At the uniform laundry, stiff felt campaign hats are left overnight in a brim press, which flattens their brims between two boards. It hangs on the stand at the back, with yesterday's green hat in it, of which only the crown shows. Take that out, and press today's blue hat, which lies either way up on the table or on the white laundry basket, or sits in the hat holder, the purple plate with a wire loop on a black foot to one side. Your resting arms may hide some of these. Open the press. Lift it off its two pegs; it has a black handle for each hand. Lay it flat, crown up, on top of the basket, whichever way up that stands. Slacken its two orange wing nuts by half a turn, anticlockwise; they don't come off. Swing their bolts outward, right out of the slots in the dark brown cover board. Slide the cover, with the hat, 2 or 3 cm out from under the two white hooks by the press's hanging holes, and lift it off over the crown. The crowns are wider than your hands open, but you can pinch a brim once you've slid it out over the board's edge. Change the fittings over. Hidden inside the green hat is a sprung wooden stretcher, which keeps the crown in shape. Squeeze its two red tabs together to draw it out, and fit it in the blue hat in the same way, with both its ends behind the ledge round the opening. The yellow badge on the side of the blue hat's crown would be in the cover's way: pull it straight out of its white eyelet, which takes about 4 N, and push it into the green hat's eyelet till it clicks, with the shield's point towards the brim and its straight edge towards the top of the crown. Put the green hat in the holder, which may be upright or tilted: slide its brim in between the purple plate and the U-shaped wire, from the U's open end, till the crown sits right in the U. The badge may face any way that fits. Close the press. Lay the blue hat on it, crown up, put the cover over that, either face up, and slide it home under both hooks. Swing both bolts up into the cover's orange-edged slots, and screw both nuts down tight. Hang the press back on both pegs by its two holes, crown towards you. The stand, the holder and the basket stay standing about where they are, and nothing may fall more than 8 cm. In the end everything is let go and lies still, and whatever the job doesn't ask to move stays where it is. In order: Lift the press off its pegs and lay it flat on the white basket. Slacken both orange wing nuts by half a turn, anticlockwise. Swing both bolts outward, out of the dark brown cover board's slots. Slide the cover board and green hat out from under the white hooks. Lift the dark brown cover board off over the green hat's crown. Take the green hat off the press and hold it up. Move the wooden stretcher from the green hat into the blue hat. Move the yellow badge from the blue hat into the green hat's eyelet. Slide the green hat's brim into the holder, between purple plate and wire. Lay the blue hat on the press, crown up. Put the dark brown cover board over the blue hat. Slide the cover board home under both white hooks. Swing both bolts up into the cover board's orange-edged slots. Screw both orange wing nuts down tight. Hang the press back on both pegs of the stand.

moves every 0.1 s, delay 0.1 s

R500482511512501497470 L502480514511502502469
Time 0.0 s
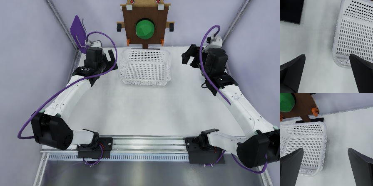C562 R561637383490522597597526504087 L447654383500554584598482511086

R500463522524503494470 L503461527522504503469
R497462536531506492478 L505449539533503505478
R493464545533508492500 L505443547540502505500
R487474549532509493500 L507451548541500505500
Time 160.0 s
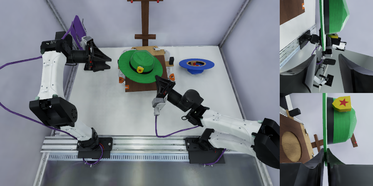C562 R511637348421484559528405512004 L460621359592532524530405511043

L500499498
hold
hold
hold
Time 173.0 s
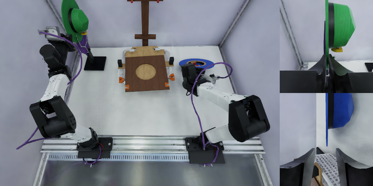C562 R572673384552544573505584446040 L403619406504478598600500496004

L500496499
L500496499
L500497499
L500498499
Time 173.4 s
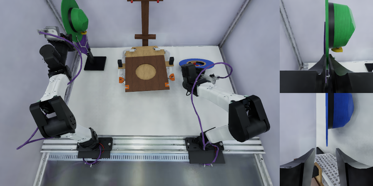C562 R572673384552544573505584446040 L403618406504477597600500496004

L500498499
L500498499
L500498499
L500498499
L500498499
L500498499
L500498499
L500498499
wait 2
L500504499
L500509498502499500497
L501518497
L501524497
L501526499
L500525500
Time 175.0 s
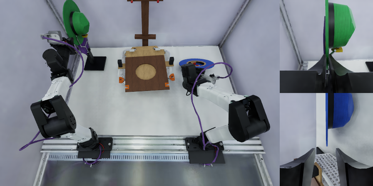C562 R572673384552544573505584446040 L403623405503477597600500497004

L500527502
L500532504
L499537506
L499538506
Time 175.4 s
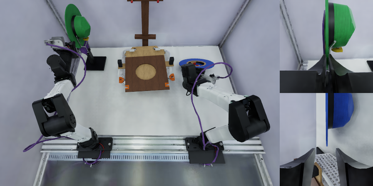C562 R572673384552544573505584446040 L403628404503475597600501497004

L500534505
L500532504
L500530504497500499497
L499529504496500499497
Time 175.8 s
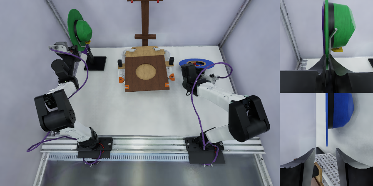C562 R572673384552544573505584446040 L403636405503474596600501497004

L499527504496500499497
L500526504496500499497
L500522504497500500497
L500519503497500500497
